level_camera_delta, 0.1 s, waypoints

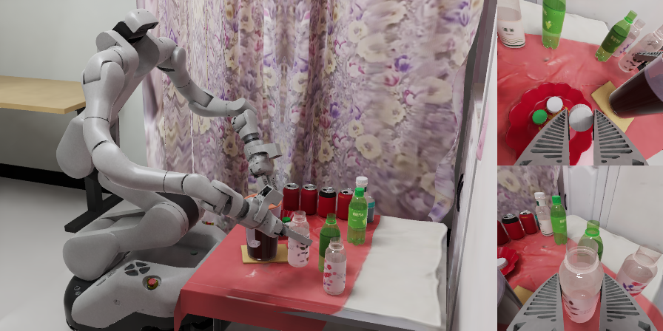R 162 794 1526, 75 56 36, 46 -4 -89, 74. L 93 814 1839, 32 76 -57, -54 -35 -77, 43. Camera 930, 0 34 94, 100 0 0

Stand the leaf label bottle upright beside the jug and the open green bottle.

R505521499497500496470 L489522508513508492484
